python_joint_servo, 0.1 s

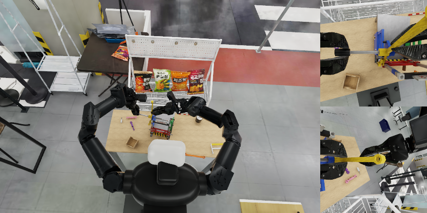R joints -92 -33 104 -82 -88 21 33, 518 79 265, 4 87 -48, 93 -20 -30, 10. L joints 75 141 64 -78 36 19 -68, 527 192 221, -10 -24 -97, -98 21 5, 18. Camera -125 42 1408, 52 -1 -85, 2 -100 3
right.servo_j([-1.606, -0.574, 1.811, -1.426, -1.532, 0.359, 0.579])
right.gripper.move(0.010)
left.servo_j([1.304, 2.462, 1.120, -1.367, 0.629, 0.339, -1.192])
left.gripper.move(0.018)

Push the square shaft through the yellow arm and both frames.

right.gripper.move(0.000)
left.servo_j([1.302, 2.471, 1.125, -1.382, 0.637, 0.355, -1.180])
left.gripper.move(0.000)
